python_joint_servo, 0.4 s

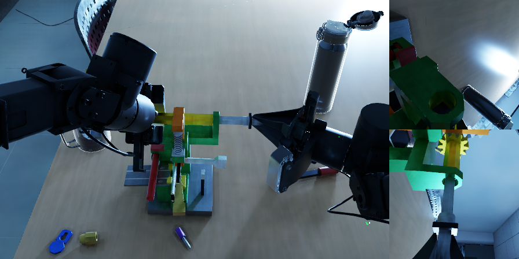R joints 3 112 56 59 -56 -89, 467 -128 167, 49 87 0, 1 0 100, 10. L joints -34 110 94 -26 -10 -111, 465 41 169, 69 -25 -68, 70 0 71, 19. Camera -58 -41 600, 75 3 -65, 5 -100 0
right.servo_j([0.056, 1.962, 0.984, 1.027, -0.980, -1.551])
right.gripper.move(0.010)
left.servo_j([-0.589, 1.920, 1.636, -0.461, -0.183, -1.943])
left.gripper.move(0.019)

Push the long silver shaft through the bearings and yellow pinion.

right.servo_j([0.097, 1.969, 0.994, 1.024, -0.941, -1.551])
right.gripper.move(0.000)
left.gripper.move(0.000)
